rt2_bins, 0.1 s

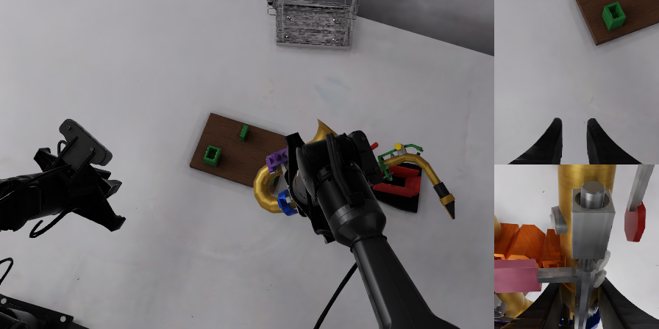R 345 -53 118, 11 5 -99, -76 -63 -12, 25. L 255 242 135, 49 -20 -85, -37 -93 0, 18. Camera 91 -45 899, 32 12 -94, 34 -94 0

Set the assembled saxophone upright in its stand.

0 130 118 132 124 125 135 255 128 128 128 128 128 128 210
